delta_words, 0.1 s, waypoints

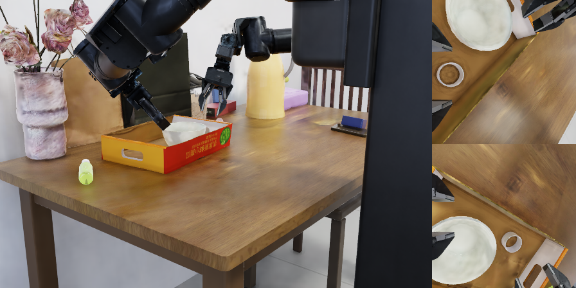R -16 283 1428, -24 88 -41, -97 -24 5, 40. L -142 289 1278, 62 77 17, 26 0 -97, 60. Camera 395, 0 26 97, 100 0 0

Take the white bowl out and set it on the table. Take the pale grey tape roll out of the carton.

R left 5 down 15 near 10 tipaway 0 close 5 L right 10 down 20 tipaway 0 open 7
